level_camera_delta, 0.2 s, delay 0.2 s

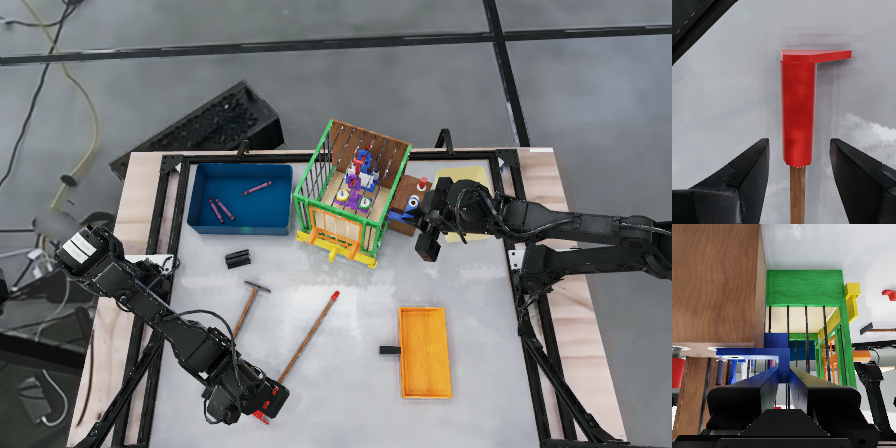R 154 872 396, -76 57 30, -37 0 -93, 10. L -168 966 30, 29 92 -26, -80 38 46, 33. Camera 1026, -1 92 40, 100 1 0

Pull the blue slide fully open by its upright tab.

R482500455499500500490 L500500500500500500501
